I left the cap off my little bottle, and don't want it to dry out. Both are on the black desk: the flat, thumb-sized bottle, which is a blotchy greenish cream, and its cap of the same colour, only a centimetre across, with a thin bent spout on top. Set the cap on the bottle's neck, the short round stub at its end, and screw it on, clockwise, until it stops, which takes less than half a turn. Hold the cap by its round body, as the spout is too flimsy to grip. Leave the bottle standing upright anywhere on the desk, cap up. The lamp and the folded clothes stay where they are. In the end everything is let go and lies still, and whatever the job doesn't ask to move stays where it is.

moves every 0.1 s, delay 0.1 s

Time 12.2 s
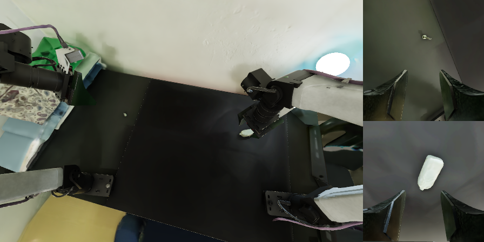C567 R557634297520598505555493417054 L413605317553578533575475439049

R510492496480419492500 L524523508521521481500
R509492496480417493500 L523524507521520480500
R509491497480416493500 L522525507521519480500
R510491498480416493500 L521523506521518479500
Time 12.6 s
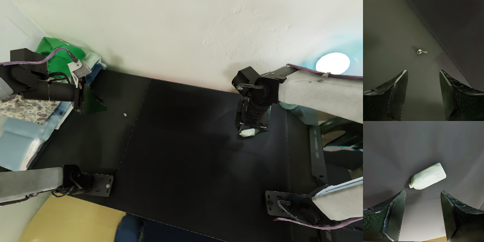C567 R557635295521598504596481480054 L418616318570563533559475423049

R509491500485439494500 L517511506517513484500
R508491502485441494500 L516508505518511484500
R508491503486443495500 L515506504518510484500
R506491503487448495500 L514508500515509484500
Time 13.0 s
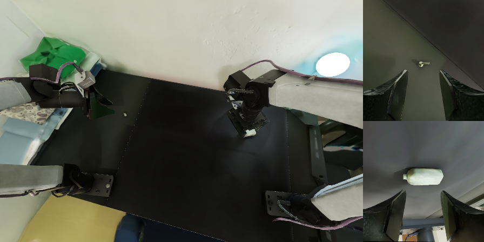C567 R558634293521598504587480545054 L422623320581549532546481413049

R505492502487448495500 L513508500514508484500
R506493501487450495500 L512503500515507485500
R506494500487452495500 L511502499514507485500
R507494499489461495500 L509500498511505487500
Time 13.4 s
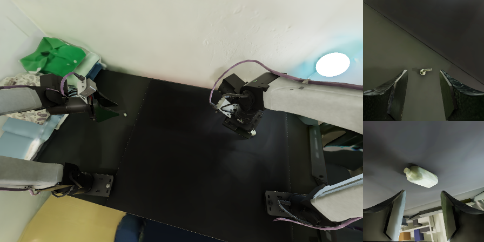C567 R559634294521598504554485583054 L425627320588537531538487408049

R507494498489461495500 L509500498510505487500
R507493498489458496500 L509500496511505486500
R506493498490461496500 L508500496509504487500
R504491499491464497500 L507499494508503487500
